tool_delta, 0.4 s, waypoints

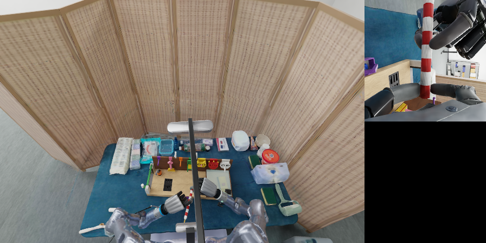R 30 1006 407, -92 39 -4, -39 -92 5, 12, tips -9 103 111, -23 122 132, -28 81 85, -45 82 78, -63 85 73. L 23 1005 349, 86 39 33, 46 -88 -13, 17, tips -6 94 116, 14 115 145, 16 84 79, 34 90 74, 51 88 66. Camera 1252, -2 73 69, 100 2 0

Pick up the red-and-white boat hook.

R500500500500500500488t500500500m500500500 L485499473501501499507t500500500i500500500
